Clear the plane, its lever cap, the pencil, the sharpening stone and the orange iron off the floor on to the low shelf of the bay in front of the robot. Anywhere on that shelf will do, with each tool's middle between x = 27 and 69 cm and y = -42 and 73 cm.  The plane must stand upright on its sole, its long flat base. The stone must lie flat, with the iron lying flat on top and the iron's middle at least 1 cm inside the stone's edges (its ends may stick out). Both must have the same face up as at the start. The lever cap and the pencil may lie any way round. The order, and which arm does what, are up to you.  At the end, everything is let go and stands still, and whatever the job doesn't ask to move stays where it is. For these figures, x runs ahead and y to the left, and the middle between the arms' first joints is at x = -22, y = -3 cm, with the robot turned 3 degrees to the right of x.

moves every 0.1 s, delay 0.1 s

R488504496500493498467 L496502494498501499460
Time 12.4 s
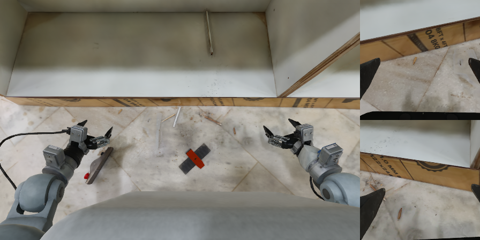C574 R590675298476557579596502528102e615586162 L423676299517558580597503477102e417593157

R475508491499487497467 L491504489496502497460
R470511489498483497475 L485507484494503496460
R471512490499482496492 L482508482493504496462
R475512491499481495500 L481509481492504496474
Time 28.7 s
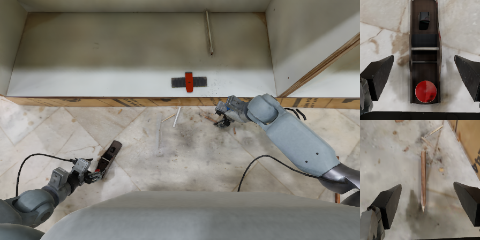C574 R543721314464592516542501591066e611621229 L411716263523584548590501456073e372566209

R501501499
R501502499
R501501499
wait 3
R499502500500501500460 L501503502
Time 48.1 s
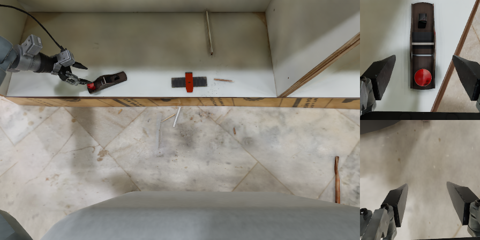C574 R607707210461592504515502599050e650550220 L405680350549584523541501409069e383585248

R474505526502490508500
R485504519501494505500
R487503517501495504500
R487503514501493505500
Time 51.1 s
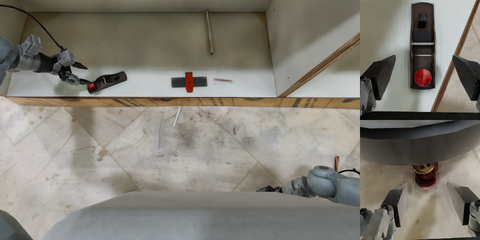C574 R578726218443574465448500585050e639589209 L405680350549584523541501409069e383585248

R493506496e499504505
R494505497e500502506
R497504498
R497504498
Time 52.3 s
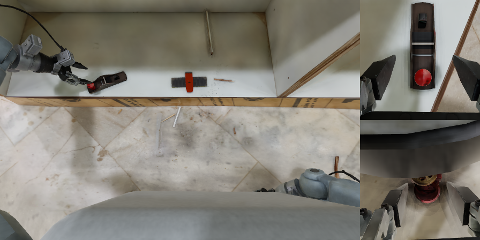C574 R574729216443574464448501585050e638592210 L405680350549584523541501409069e383585248

R501500500500500500460
R501500500500500500460
R501500500500500500461
R500500500500500500471
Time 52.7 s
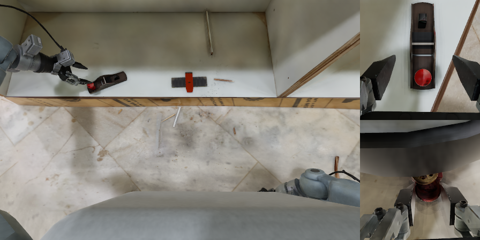C574 R574729216443574465448501585030e638591210 L405680350549584523541501409069e383585248

R500500500500500500471
R500500500500500500471
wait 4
R505499503
R510499506
R519499511
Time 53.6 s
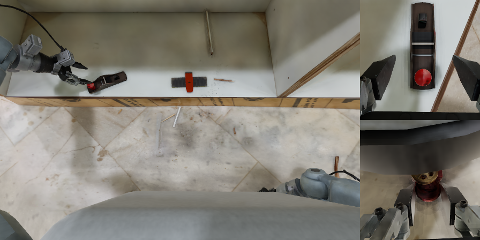C574 R576729217443574465448501585030e638591211 L405680350549584523541501409069e383585248

R524499515
R529497519
R527495519
R522495516
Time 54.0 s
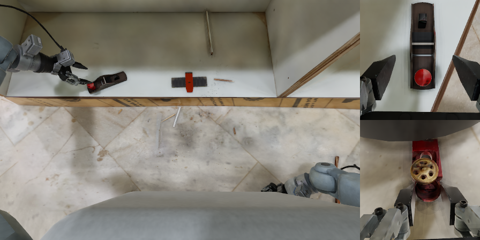C574 R586728223443574464448501585030e639589214 L405680350549584523541501409069e383585248

R521487522e507488514
R523478528e510482516
R516485521
R502495506
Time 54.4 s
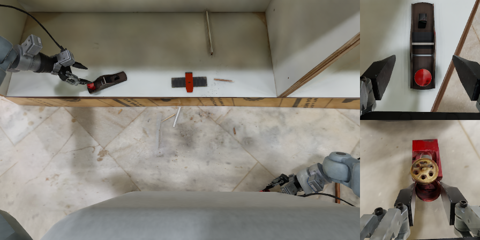C574 R594723231443575465448501586030e642585217 L405680350549584523541501409069e383585248

R495499498
R496499499
R497499499
R497499499
R497500499
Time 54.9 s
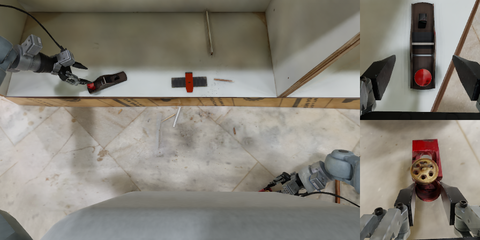C574 R594722232443575465448501585030e642585218 L405680350549584523541501409069e383585248

R498500499
hold
hold
hold
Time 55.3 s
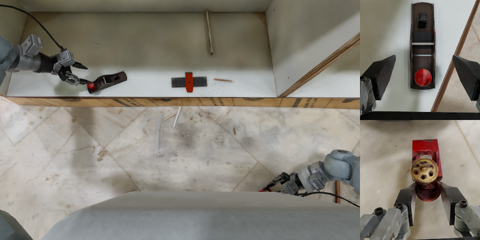C574 R594722231443574465448501585030e642584218 L405680350549584523541501409069e383585248

hold
R495487513500503500490
R490475525500507500490
R488468541501512500490
R487466547501516500490
R490472543501516500490
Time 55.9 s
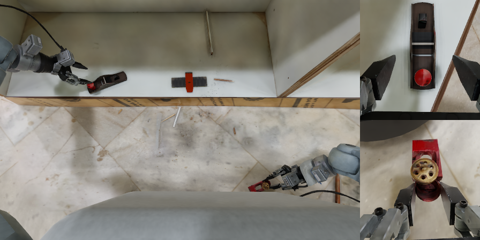C574 R589711245438574475464501593030e645578219 L405680350549584523541501409069e383585248

R493479536501514500490
R495484530501512500490
R495484532501513499490
R496484534500515499490
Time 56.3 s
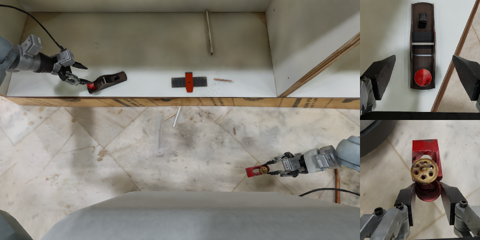C574 R586703258434574488483501598030e647571220 L405680350549584523541501409069e383585248

R496486529500512500490
R497488529500513500490
R496488533500515500490
R497489528501512499490
